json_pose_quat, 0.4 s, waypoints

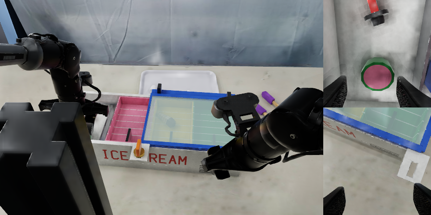R 187 -173 151, 40 15 -91, 35 -94 0, 74. L 353 179 63, 1 3 -100, -7 -100 -3, 55. Camera -157 -48 592, 75 2 -66, 3 -100 0
{"right": {"position": [0.187, -0.173, 0.151], "rotation": [0.040, -0.960, -0.175, -0.213], "gripper": 0.074}, "left": {"position": [0.353, 0.179, 0.063], "rotation": [0.015, -0.999, 0.034, -0.004], "gripper": 0.055}}

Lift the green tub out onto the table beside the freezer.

{"left": {"position": [0.355, 0.176, 0.041], "rotation": [0.012, -0.999, 0.034, -0.004]}}
